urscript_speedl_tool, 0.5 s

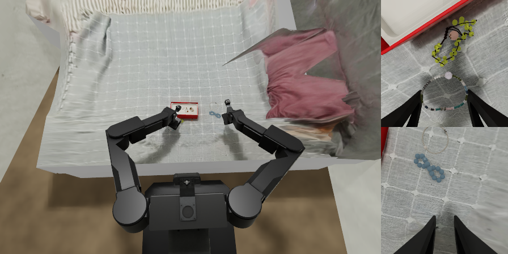R 241 1134 522, -10 94 33, 96 0 29, 25. L -105 1184 494, 1 100 -2, 87 -1 -49, 58. Camera 1235, 1 93 38, 100 -1 0

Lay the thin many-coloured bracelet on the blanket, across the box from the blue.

speedl(in_tool([0.000, 0.000, 0.000, 0.00, 0.00, 0.00]), a=5) # right
rq_move(189) # right
speedl(in_tool([0.011, -0.110, 0.009, 0.01, 0.00, -0.02]), a=5) # left
rq_move(120) # left
